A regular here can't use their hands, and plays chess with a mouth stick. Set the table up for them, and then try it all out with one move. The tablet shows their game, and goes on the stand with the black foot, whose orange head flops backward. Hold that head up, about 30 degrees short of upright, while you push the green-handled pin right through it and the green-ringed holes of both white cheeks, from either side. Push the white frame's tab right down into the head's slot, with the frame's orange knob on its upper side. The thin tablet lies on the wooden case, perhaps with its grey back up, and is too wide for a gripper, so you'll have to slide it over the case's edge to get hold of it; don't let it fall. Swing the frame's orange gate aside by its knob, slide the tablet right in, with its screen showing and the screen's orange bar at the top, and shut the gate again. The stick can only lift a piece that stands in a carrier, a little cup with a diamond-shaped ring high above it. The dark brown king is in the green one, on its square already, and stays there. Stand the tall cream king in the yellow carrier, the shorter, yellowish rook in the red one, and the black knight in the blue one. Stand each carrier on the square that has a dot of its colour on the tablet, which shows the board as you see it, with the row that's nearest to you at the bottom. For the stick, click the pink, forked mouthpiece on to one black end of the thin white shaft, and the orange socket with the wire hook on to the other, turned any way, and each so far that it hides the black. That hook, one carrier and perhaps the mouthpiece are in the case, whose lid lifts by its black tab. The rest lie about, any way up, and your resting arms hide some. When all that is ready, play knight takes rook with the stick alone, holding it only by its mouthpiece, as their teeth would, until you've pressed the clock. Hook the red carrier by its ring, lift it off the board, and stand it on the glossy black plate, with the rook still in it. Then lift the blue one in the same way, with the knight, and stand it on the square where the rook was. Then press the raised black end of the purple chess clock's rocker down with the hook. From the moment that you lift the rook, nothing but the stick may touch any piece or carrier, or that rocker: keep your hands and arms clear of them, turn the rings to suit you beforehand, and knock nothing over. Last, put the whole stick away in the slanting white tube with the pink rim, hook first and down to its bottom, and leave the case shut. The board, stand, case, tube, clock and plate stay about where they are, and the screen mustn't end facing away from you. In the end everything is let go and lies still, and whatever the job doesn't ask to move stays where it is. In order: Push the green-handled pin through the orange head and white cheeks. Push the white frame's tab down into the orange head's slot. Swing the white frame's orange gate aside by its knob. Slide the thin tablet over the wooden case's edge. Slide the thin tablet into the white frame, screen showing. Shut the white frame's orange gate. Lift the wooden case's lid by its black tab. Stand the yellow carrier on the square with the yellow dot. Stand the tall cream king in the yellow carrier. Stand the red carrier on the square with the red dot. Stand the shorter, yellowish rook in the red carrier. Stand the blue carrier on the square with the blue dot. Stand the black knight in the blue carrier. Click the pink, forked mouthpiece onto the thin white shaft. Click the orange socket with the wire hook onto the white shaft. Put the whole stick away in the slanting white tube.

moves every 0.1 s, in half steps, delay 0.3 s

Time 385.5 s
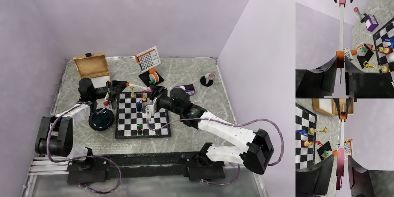C559 R501673367420527554494407537033 L474678379598499521509594466015

R492496498
R493496499
R495496498502498499467
R497492499503498501467
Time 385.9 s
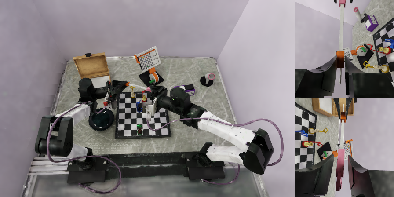C559 R501673367420527553493407537033 L474678379598499521509594466015

R498490501501500502478
R500496500500500500488
R500496500500500500488
R500496500500500500488
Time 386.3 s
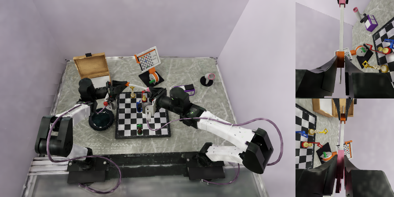C559 R500673367419527552492407536014 L474678379598499521509593466015

R500496500
R500496500
R500496500
hold
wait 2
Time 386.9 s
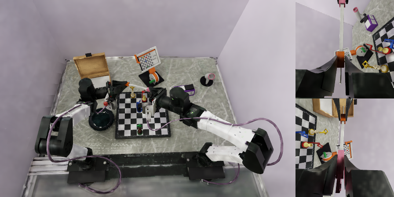C559 R500673367419527552492407536014 L474678379598499521509593466015

L498500501
R500502500
L500500500500500500520
L500500500500500500520
L500500500500500500518
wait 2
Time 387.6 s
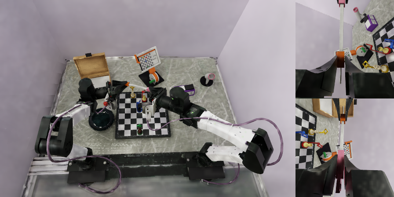C559 R500673367419527552492407536014 L474678379598499521509594466024

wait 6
L474502494
L448502488
L422502484493496499500
L410504479487494498500
L430506482475490496500
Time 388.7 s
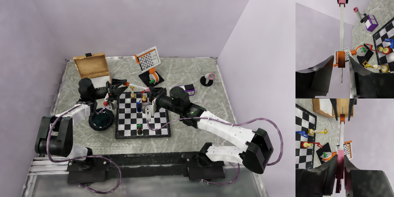C559 R500673367419527552492407536014 L473678379598499522509594466034

L448512488461486492500
L462518494453480489500
L463520500448474488500
L456524508444468485500
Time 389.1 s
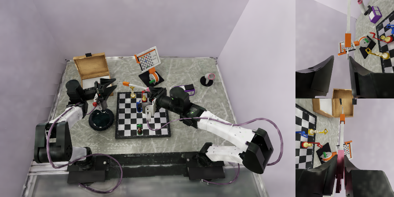C559 R500672367419527552492407536014 L460675379596498529512594467034

L453526515442464486500
L451528523441462485505
L452526529441460485505
L452516533446460484507
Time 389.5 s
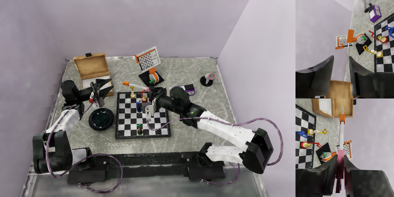C559 R500672367419527552492407536014 L455673378592499538520587454034

L452506538450458484500
L456504540453458485505
L459504541453458485500
L459504546456458486505
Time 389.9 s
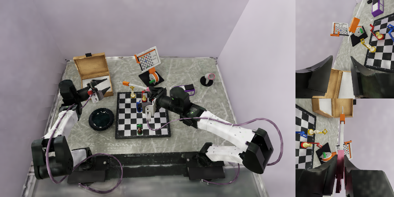C559 R500672367419527552492407536014 L450676381585505553534573440040

L463504548456458483500
L461510549456458483505
L462514551456458483500
L465514549456456483500
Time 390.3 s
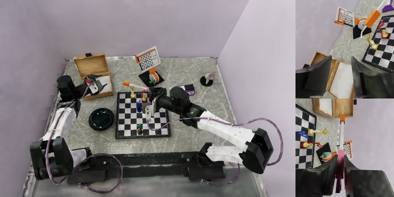C559 R500673367419527552492407536014 L445675386575510565547561436044

L465510549459456484500
L464510547461454483505
L462510546463454482505
L462510544464452481506
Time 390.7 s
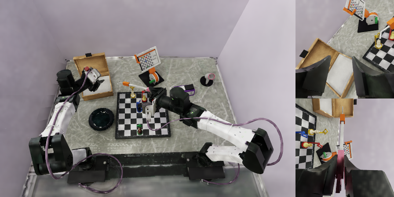C559 R500673367419527552492407536014 L439675393560519577565544438049

L462508542465452483500
L462506544468452483500
L461504545471452484500
L458506548471450484500
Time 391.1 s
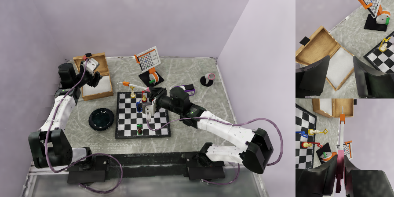C559 R500673367419527552492407536014 L434676400545528585580530448055

L457506551472450483500
L457504558475448484500
L456502561476448486500
L456502565479446487500
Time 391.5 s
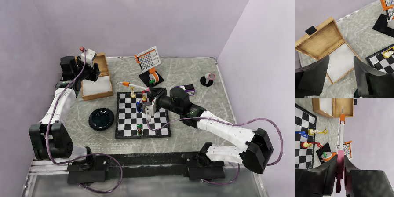C559 R500673367419527552492407536014 L428676406528537589591518463056

L456502570479446487500
L457502567482448487500
L461504561483452491500
L465506549486460492500
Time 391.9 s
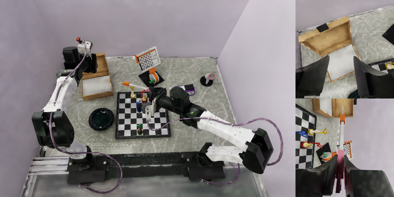C559 R500673367419527552492407536014 L423675416510545589598509484056

L477506529490470494500
L481504524491476496500
L485502522494480497500
L488496527494482497500
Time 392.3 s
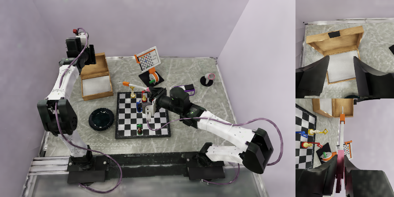C559 R500673367419527552492407536014 L418675424496550586600505502056

L489500525495482498500
L491504521495484498500
L492504518495484498500
L491504521496486497500
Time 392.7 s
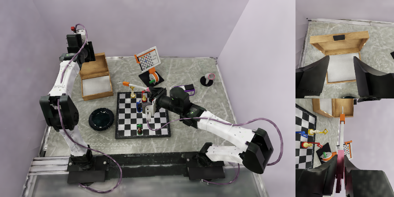C559 R500673367419527552492407536014 L415675428488553584599503513056

L491500521496486497500
L494502515497490499500
L496502509497494499500
L498502505
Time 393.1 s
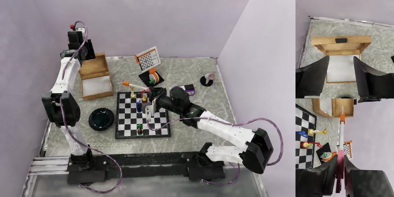C559 R500673367419527552492407536014 L414675430483555582598502519056

L499500507
L500498509
L501498511
L500500509
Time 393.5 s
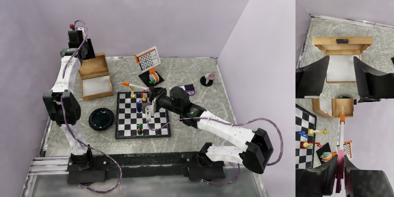C559 R500673367419527552492407536014 L413676431482557580598502521056

L500502504
hold
hold
hold
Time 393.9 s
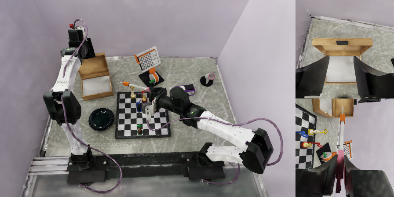C559 R500673367419527552492407536014 L413675432481557580598502522056

hold
L495512519
L487524535501498502500
L483534544
L483530532
L483518530
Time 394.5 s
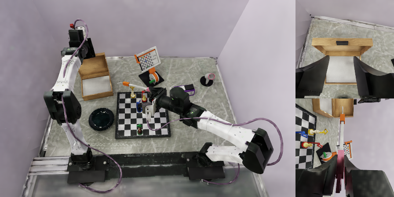C559 R500673367419527552492407536014 L413676432481557580598502522056

L485498531509500500500
L485492536512500500500
L487496530510500501500
L487500526507500501500
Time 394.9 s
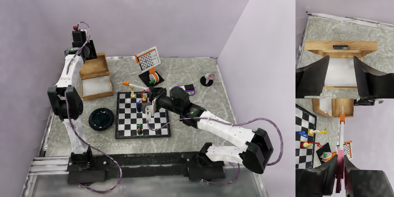C559 R500673367419527552492407536014 L413683436480560577597503522056

L486500524507500501500
L484496525507500501500
L482498526507500501500
L482500526507500501500
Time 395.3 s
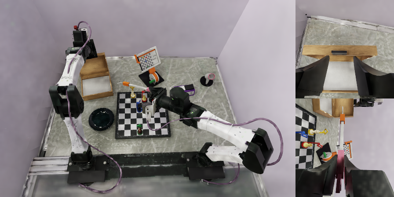C559 R500673367419527552492407536014 L413684440480559578597503522056

L483498519
L483496514
L483490511507500501500
L483490511507500501500
